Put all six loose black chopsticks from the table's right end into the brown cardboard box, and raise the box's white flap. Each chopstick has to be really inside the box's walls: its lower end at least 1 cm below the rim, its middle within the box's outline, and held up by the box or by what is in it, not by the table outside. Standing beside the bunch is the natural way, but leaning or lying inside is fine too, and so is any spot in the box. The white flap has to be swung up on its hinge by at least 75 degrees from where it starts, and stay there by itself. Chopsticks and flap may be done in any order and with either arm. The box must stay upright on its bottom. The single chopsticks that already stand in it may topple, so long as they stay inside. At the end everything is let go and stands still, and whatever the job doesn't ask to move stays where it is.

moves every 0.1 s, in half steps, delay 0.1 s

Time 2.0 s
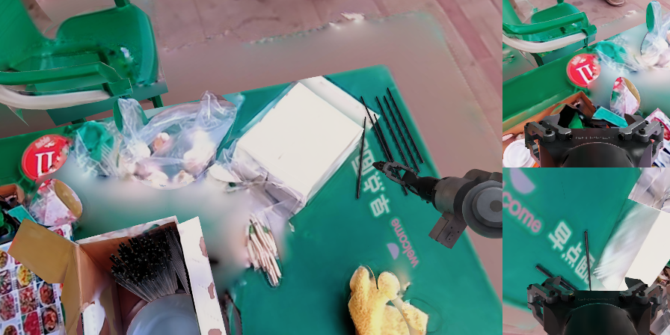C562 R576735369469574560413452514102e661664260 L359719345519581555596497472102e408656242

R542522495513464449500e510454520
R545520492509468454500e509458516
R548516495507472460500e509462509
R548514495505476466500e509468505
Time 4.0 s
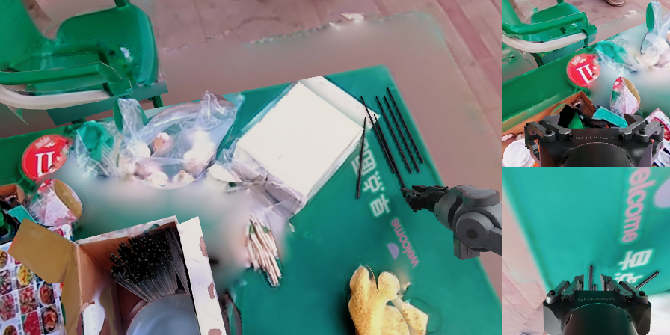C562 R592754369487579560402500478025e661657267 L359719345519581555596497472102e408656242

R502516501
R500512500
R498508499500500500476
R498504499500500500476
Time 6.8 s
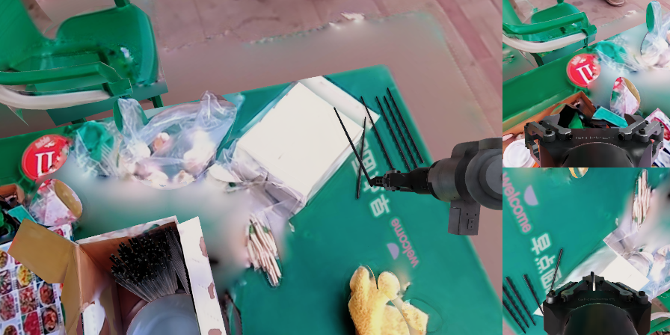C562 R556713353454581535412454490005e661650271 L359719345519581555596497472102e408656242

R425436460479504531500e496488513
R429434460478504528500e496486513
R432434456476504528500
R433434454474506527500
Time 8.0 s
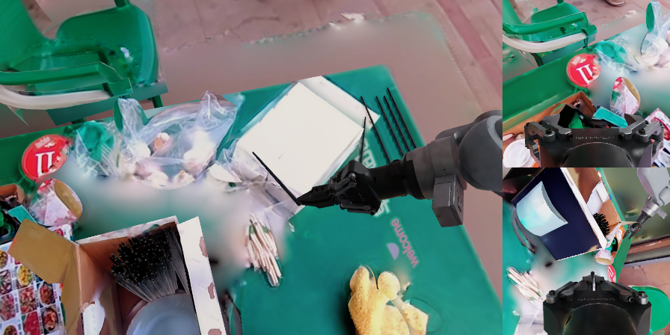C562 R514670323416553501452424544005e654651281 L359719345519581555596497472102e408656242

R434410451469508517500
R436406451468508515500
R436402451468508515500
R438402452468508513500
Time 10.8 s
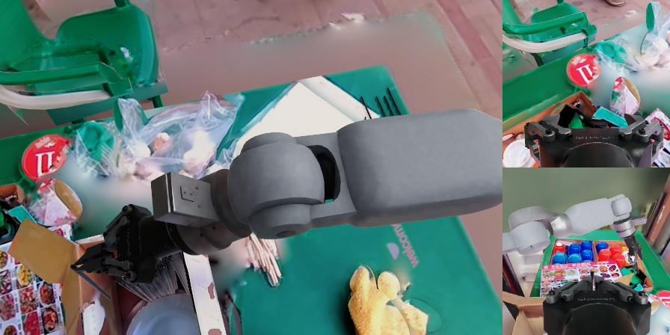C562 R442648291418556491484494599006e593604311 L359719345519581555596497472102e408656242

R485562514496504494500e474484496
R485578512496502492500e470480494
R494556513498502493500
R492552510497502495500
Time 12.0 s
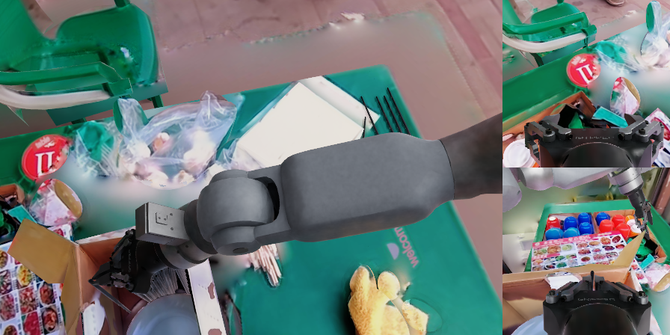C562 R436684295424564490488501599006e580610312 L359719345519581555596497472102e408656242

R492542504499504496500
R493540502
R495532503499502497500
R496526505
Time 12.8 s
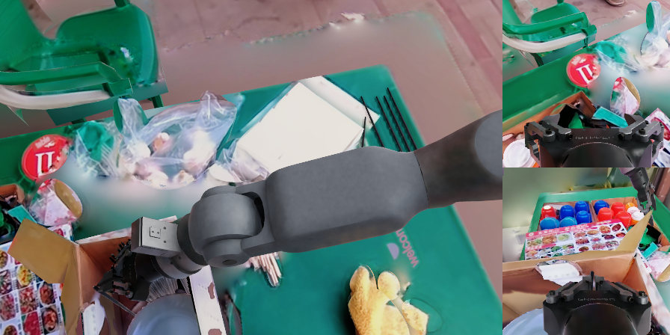C562 R435694296426567491490502599006e575614313 L359719345519581555596497472102e408656242

R497518503499500497500
R497512501
R499506502
R500504500e501512503
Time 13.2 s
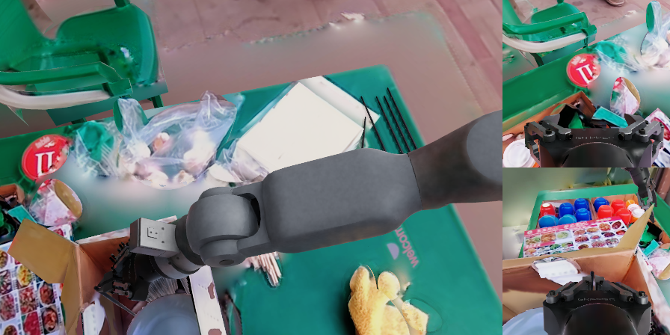C562 R434696296427567491490502599006e574616313 L359719345519581555596497472102e408656242

R502504501e503512503
hold
hold
hold
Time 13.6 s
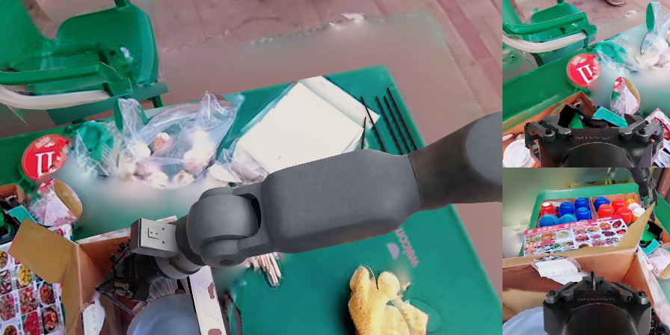C562 R434697296427568491490502599006e574617313 L359719345519581555596497472102e408656242

hold
R499500502500502500514
R499500502500502500514
R501500498500500500511
hold
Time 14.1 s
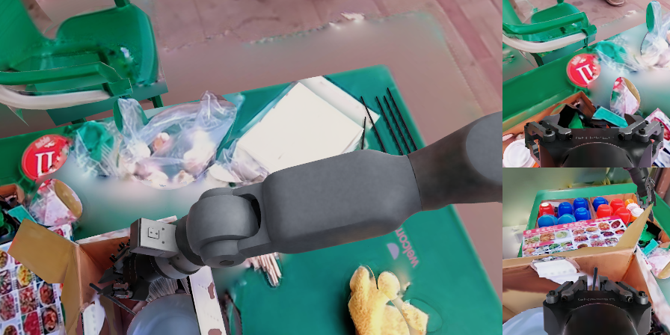C562 R434697296427568492490502600019e574617313 L359719345519581555596497472102e408656242

hold
hold
hold
R523464501
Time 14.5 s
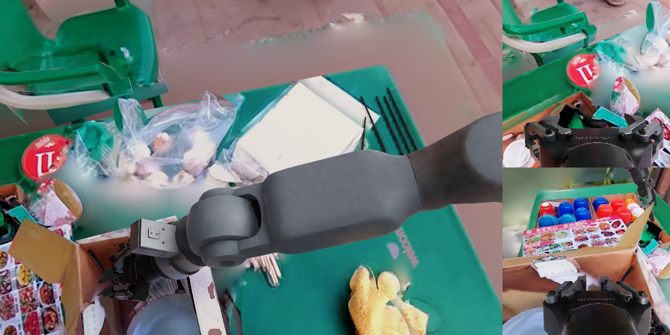C562 R434697296427568492490502600019e577615313 L359719345519581555596497472102e408656242

R547430505
R548398508
R543392504
R556402521514488503540
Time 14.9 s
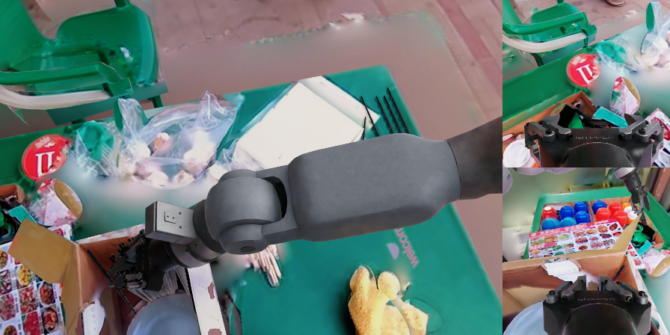C562 R444681297427568491491502600019e587606311 L359719345519581555596497472102e408656242

R575418542526476504540e578418469
R585428556528474503530e582418462
R584428558531474502511
R582426557530476504500
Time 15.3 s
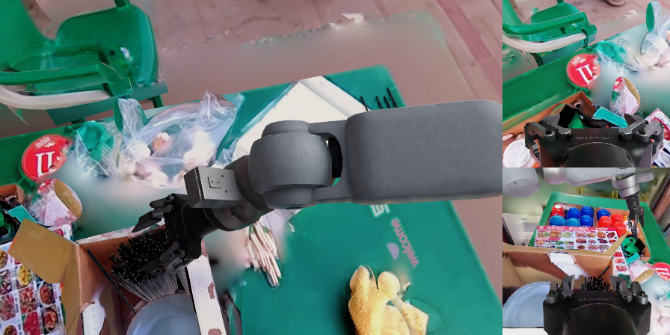C562 R459665306427568491472483594059e601594306 L359719345519581555596497472102e408656242

R583426555530474504500
R550456534516486503500
R514482515
hold
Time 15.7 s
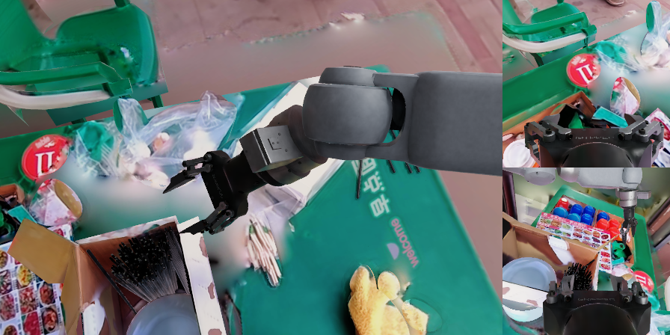C562 R470655313427567491462470588060e611588301 L359719345519581555596497472102e408656242

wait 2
R501504503501500498500e498498499
R506510515505500497500e500500500
R514518534509502497500e504502499
R521526551514504496500e511506499
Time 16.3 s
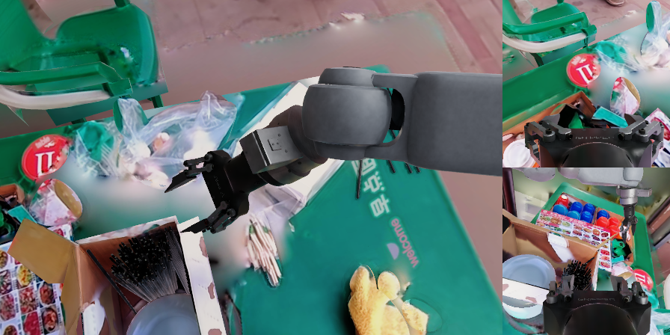C562 R471657316428569494462468587060e612589301 L359719345519581555596497472102e408656242

R530534567518504496500e513508500
R537542578521504494500e515510501
R548548590526506492500e517512499
R558552597529506489500e519512500
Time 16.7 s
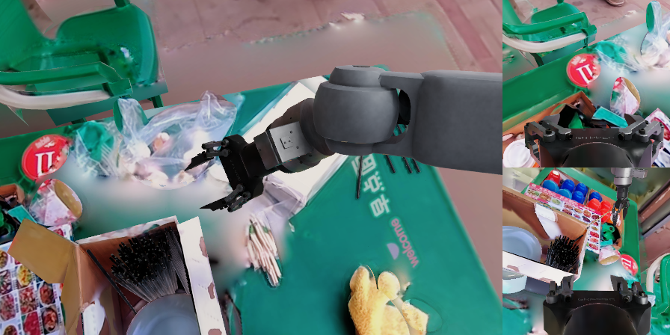C562 R478666331431572507462455581060e614590301 L359719345519581555596497472102e408656242

R567556602530504487500e519514500
R574560607532502485500e521516501
R586562609533500484500e523516499
R594564605534500482500e524516497
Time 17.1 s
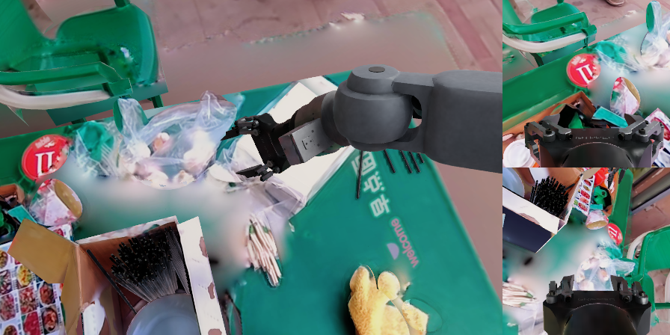C562 R493677352439575526457441568060e618593301 L359719345519581555596497472102e408656242

R602564606535498478500e526518498
R606566599534496475500e526520498
R612564594532494475500e527518496
R618564583532492473500e527518494
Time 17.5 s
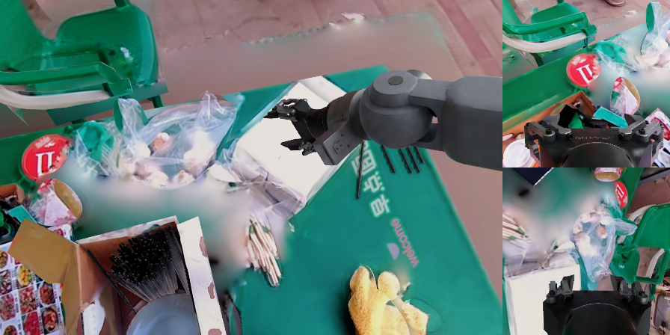C562 R514690373450575543443434550060e624597300 L359719345519581555596497472102e408656242

R622564577531490470500e530518493
R620566563527486469500e527520494
R621566555525484468500e527520494
R620566544522484467500e526520492
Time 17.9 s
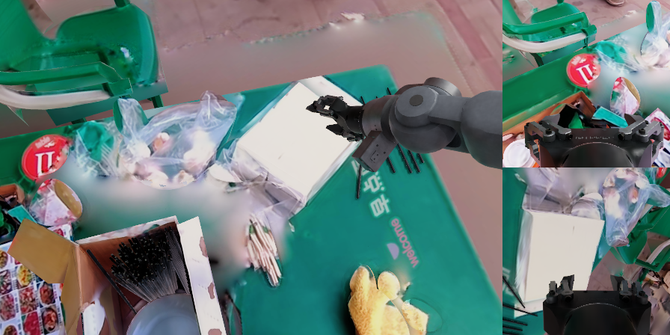C562 R538702387462574555425440527060e629600299 L359719345519581555596497472102e408656242

R618566533520484466500e526520492
R614564523518482466500e524518491
R611566514513480466500e524518491
R606564506511480466500e522516491
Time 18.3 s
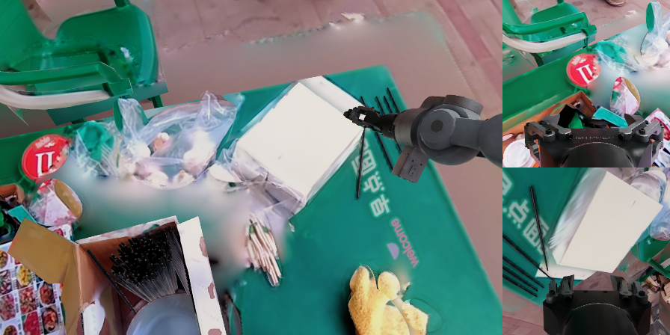C562 R560715392472574561409459508060e634604297 L359719345519581555596497472102e408656242

R601560500509480467500e522516491
R593558493506480470500e520514490
R590554490505480472500e520514492
R581552485504482474500e518512491
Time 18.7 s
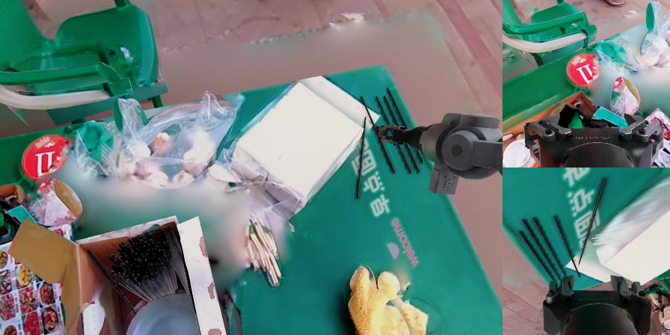C562 R579726391479576562402481491060e638607296 L359719345519581555596497472102e408656242

R573548484501484477500e515512492
R563542483500486481500e513510494
R555534487499488483500e511508493
R542528487498490487500e508508494
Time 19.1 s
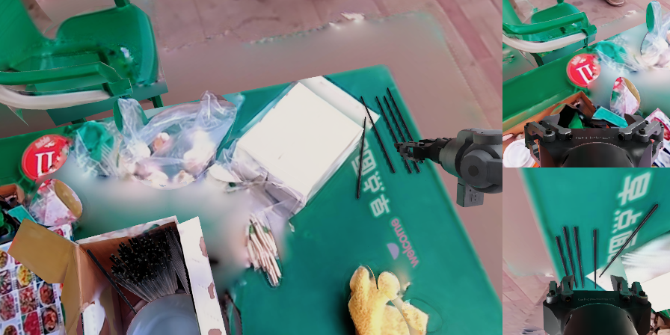C562 R592735388484578560402495479060e640609294 L359719345519581555596497472102e408656242

R530518491499494489500e506504496
R521512494500496494500e503502497
R509506497e503502499
R504502499
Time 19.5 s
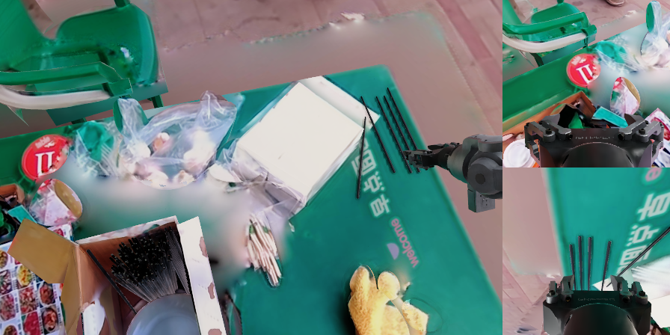C562 R596737386485579559403500476060e641609294 L359719345519581555596497472102e408656242

hold
hold
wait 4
R499530504500500500540
R499560508500500500540
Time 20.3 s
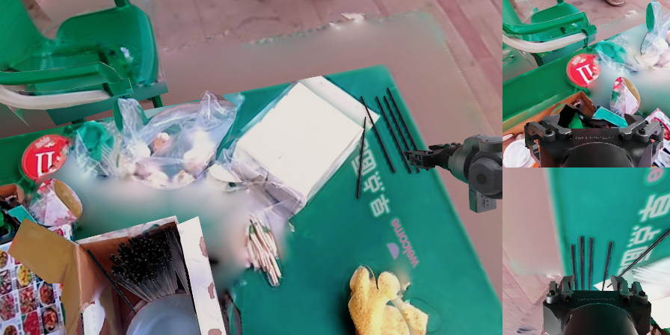C562 R596739387485579560403500476070e641611295 L359719345519581555596497472102e408656242

R501550504500500500529
R500546506500502500510
R496556513
R496546505
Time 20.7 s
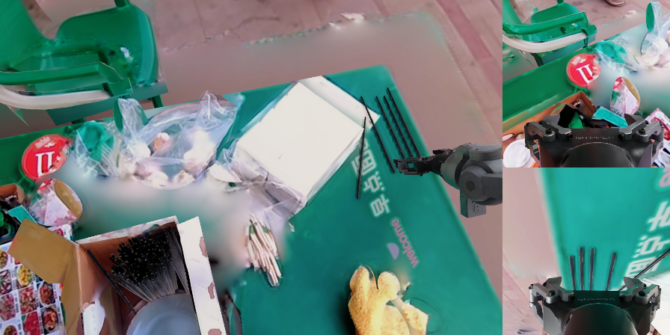C562 R595750389485579560403500476099e637617299 L359719345519581555596497472102e408656242

R501532503
R497526509
R498528506
R499520504
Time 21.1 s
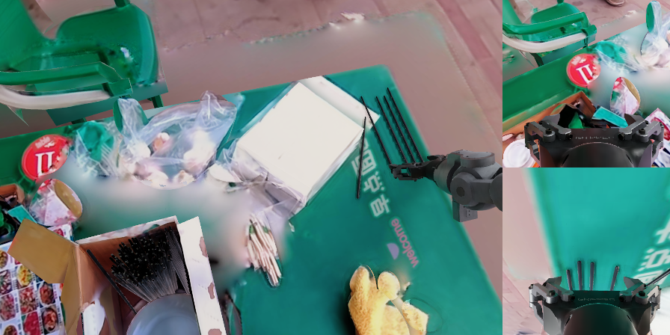C562 R596757389486579559403500476099e634622301 L359719345519581555596497472102e408656242

R499510504
R497508501
R497500501502500501482
R498494499500500500482
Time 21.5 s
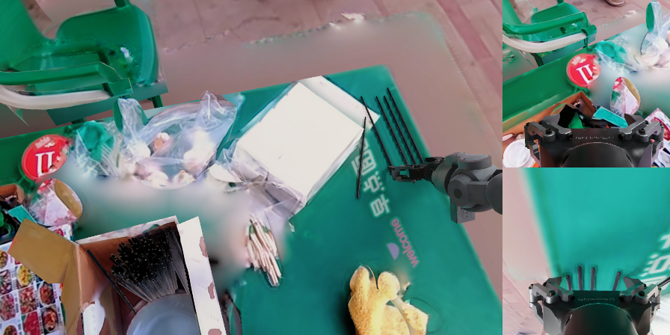C562 R595758390485579560403500477095e634623302 L359719345519581555596497472102e408656242

R499494497500500500469
R503496497500500500478
R505496497498500499468
R505498497499500497478
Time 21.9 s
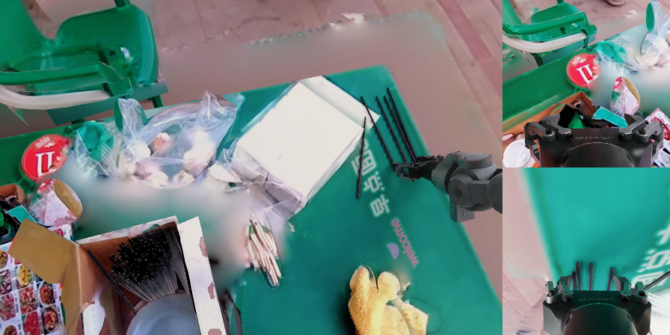C562 R595756390485579560403499476060e634623302 L359719345519581555596497472102e408656242

R503500497501500498460
R503502497500500500460
R503502497498500499462
R503502497498500499478
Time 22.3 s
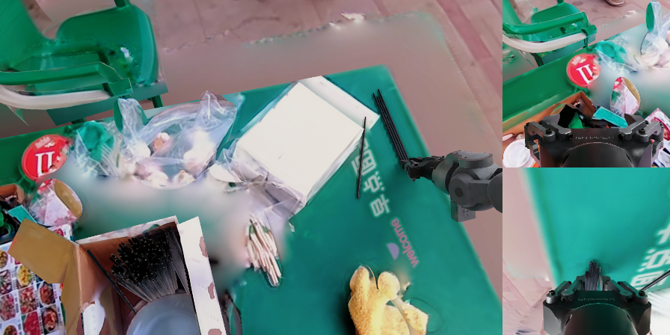C562 R595756390485579560403500476023e634622302 L359719345519581555596497472102e408656242

R503502497498502499478
R501502496500502500478
R499488496
R497474495
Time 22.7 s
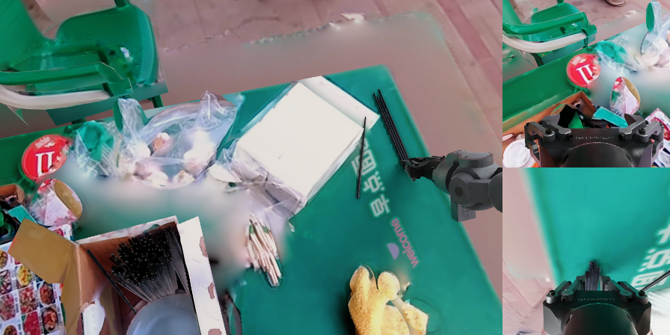C562 R595756389485579560403500477023e635621301 L359719345519581555596497472102e408656242

R482440490
R465414484
R443398475
R437396468
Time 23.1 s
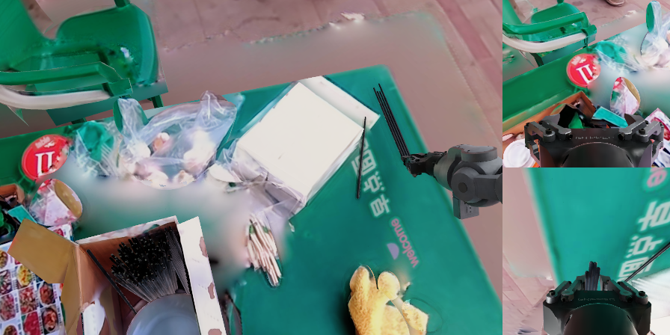C562 R590741386486579560403500477023e637613298 L359719345519581555596497472102e408656242

R459436478
R484476492
hold
hold
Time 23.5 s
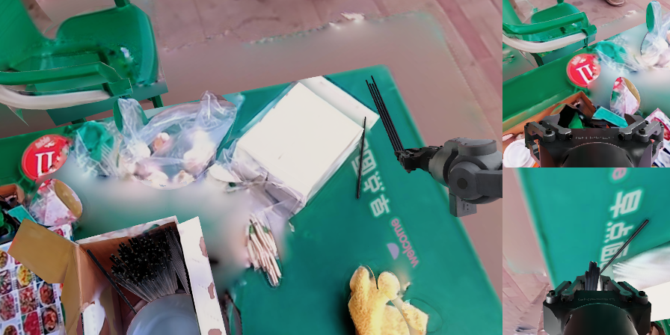C562 R585734383485579560403499477023e639607295 L359719345519581555596497472102e408656242

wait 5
R472480484494502504508
R446462467488506511500
R417440460486506516500
R411436451485508518500
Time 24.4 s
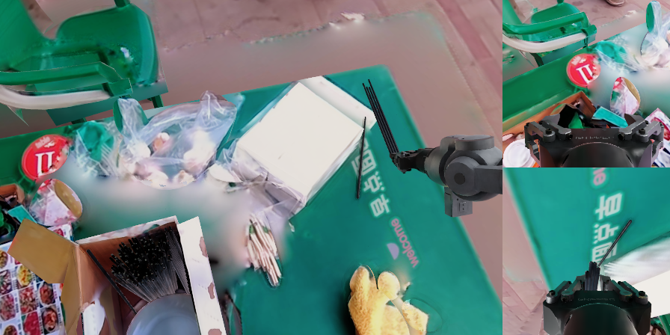C562 R577728377483582554402492482023e639604294 L359719345519581555596497472102e408656242

R406432448485508518500
R406432446485506520500
R406432446485506520500
R411432445484508518500
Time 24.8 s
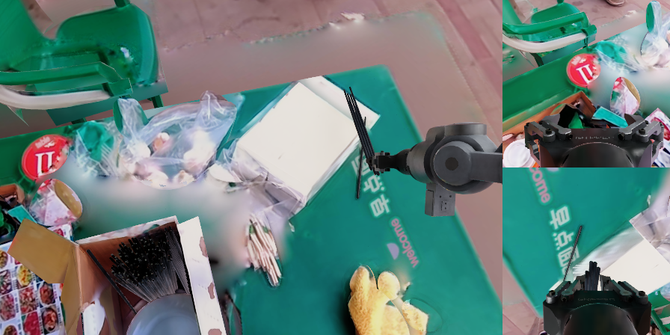C562 R559715366475586545403477491024e639599291 L359719345519581555596497472102e408656242

R411432445484506518500
R411430445484504518500
R413432444484506518500
R411430443484506518500
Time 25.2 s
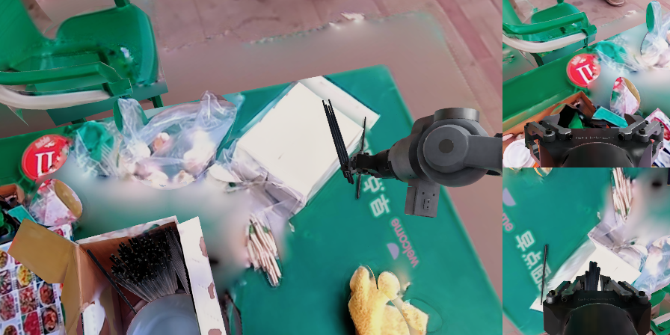C562 R542702354467588535407464501024e638595290 L359719345519581555596497472102e408656242

R414432442484506518500
R415430444485506518500
R416430442484506518500
R417430441484506518500
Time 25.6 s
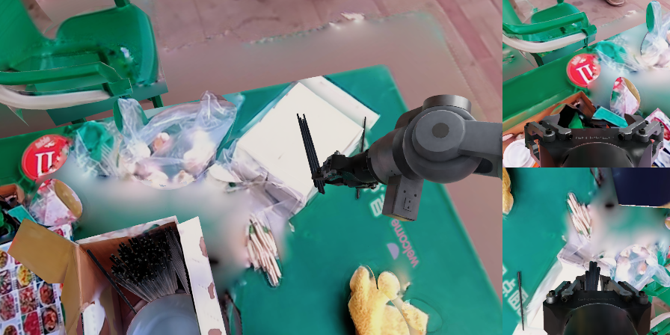C562 R525689341457587525413453512024e635591291 L359719345519581555596497472102e408656242

R418430443484506516500
R418430441484506516500
R420430444484506518500
R420430442482506517500
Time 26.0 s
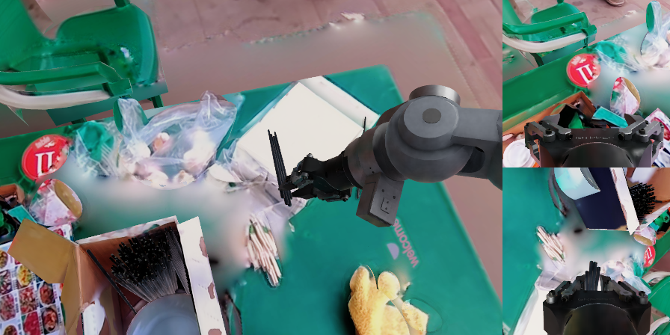C562 R509675329448584516420445524024e631588291 L359719345519581555596497472102e408656242

R420430442482506515500
R420428442484508516500
R422428442482508517500
R421428440482506517500
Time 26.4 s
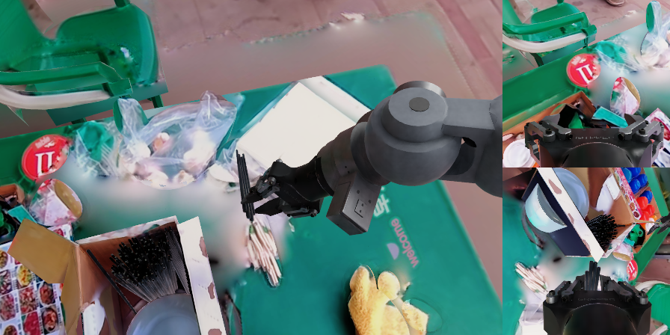C562 R493661316439579507428441537024e625585293 L359719345519581555596497472102e408656242

R420428444480508516500
R418430441480508516500
R418430441480506516500
R419432439478506516500
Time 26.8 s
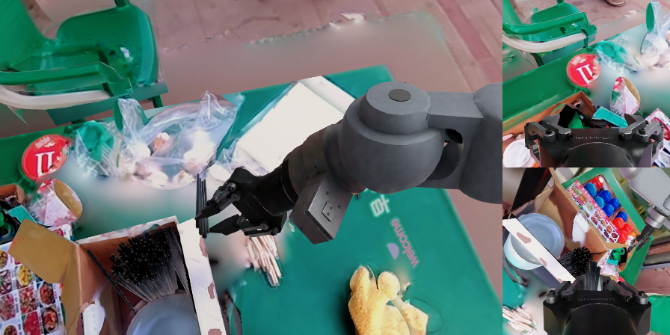C562 R478647303431572499437441550024e618583295 L359719345519581555596497472102e408656242

R417434441476508515500
R417436441476508515500
R427450448477508513500
R439466456478508509500
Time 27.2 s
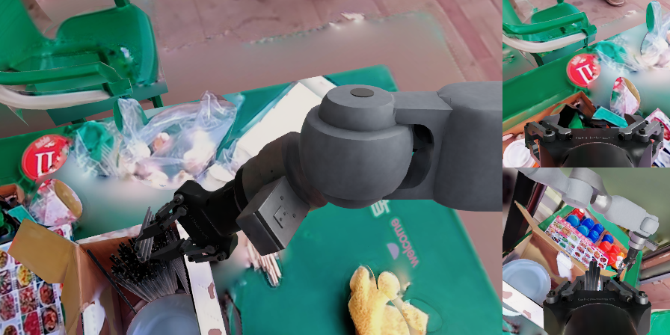C562 R462635291424564491446445564024e609583298 L359719345519581555596497472102e408656242

R444474460478510508500
R464482475487506506500
R463496473484508505500e472492501
R449506464471514505500e459494503
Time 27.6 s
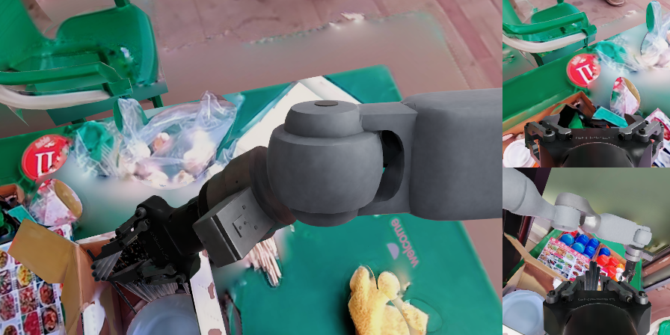C562 R453631284420559488453453575024e603584301 L359719345519581555596497472102e408656242

R463510471480510502500
R473532487482512498500
R470552490476516496500
R475548487480510496500e468504506
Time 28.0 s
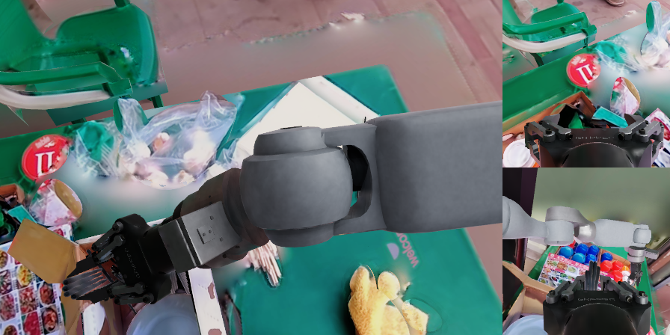C562 R446637280419557486461466586024e597584302 L359719345519581555596497472102e408656242

R483552501485508495500e475498500
R484558518487510496500
R485574518483510494500
R488552511489508496500
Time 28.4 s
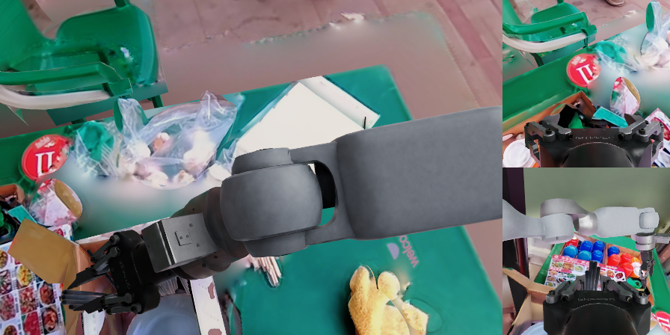C562 R443648281420559484466478591024e591587304 L359719345519581555596497472102e408656242

R489550513491506497500e480516508
R487558519489506496500e477522511
R489576526487508494500
R490552518491506495500
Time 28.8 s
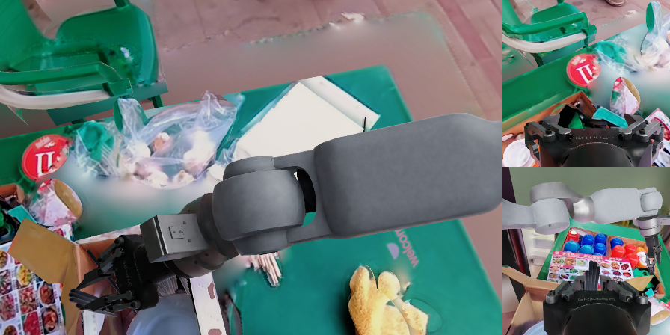C562 R440658284421558483469485594024e587592307 L359719345519581555596497472102e408656242

R496564518494504494508
R497584522492504491500
R498598525491504489500
R497564516492504493500
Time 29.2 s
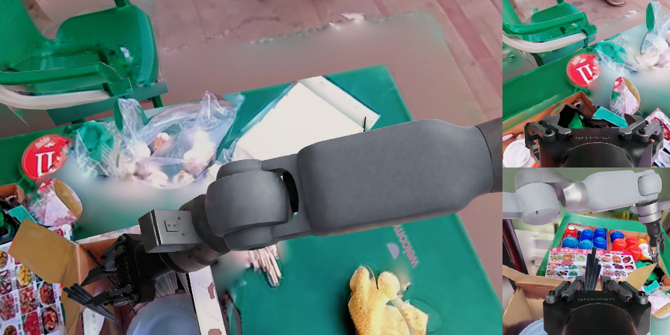C562 R439670288423561482471491595024e584599309 L359719345519581555596497472102e408656242

R494560513493504496500e486550516
R489562515493502496500e482556517
R488572517492502493508
R491552514493502496500
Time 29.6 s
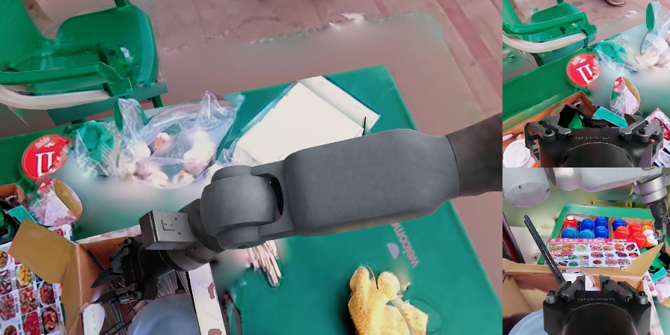C562 R438683290425563480472497596022e580607312 L359719345519581555596497472102e408656242

R492544512495502496500
R491542509497502495500
R491540508497502495508e485538506
R494532504e492538506
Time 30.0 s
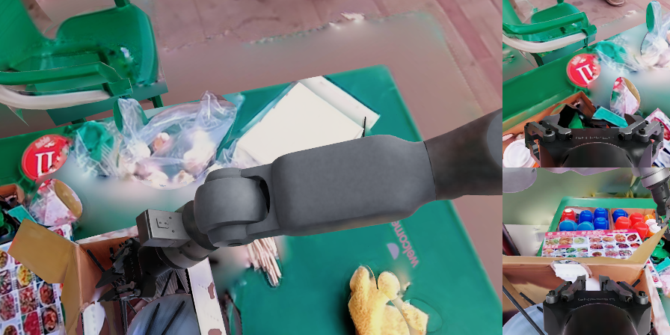C562 R436691292427565480473500596020e577612313 L359719345519581555596497472102e408656242

R495524503496500499500
R494518504497500497500
R494518504499502497508
R495518503
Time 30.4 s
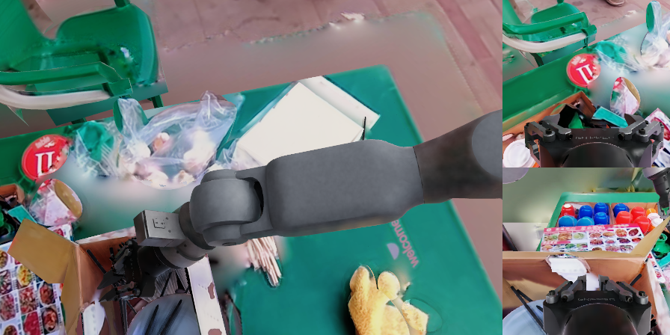C562 R435694293428566479473502596019e575616313 L359719345519581555596497472102e408656242

R497518503499500497500
R496518505e495524503
R497514503499502497508e499524504
R498506499
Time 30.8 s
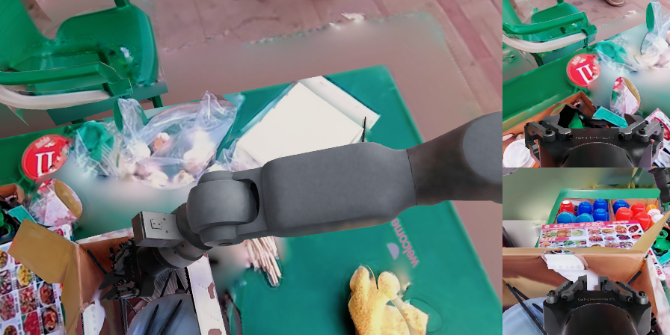C562 R435698293429567478474503596017e574618313 L359719345519581555596497472102e408656242

hold
hold
R497502501500500500508
R497500501
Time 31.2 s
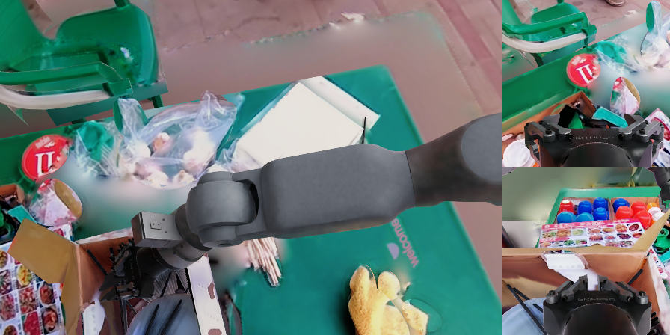C562 R435698294429567479474503597016e574619313 L359719345519581555596497472102e408656242

R501502498
R501502498
R501502498500500500508
hold
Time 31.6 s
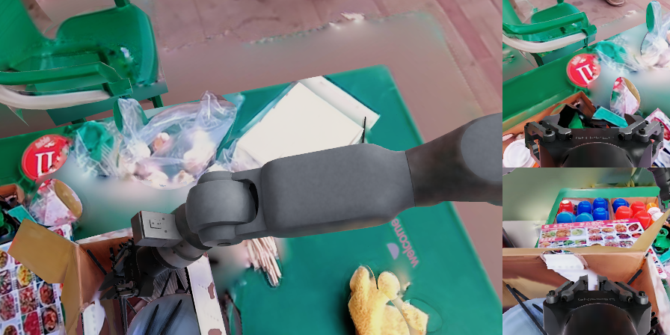C562 R435698294429567479474503597014e574619313 L359719345519581555596497472102e408656242

hold
hold
R500502500500500500508
hold
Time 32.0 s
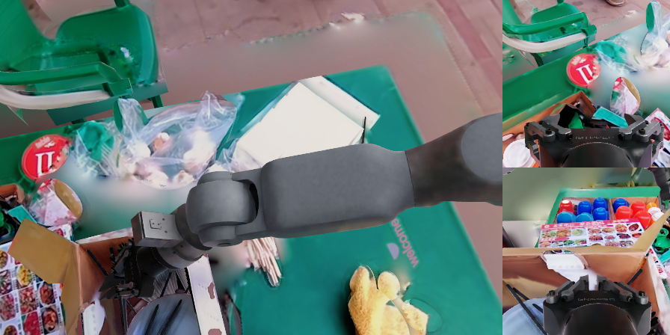C562 R435698293429567478474503597012e574619313 L359719345519581555596497472102e408656242

hold
hold
R500500500500500500508
R521464507500500500515
R544428515500500500515
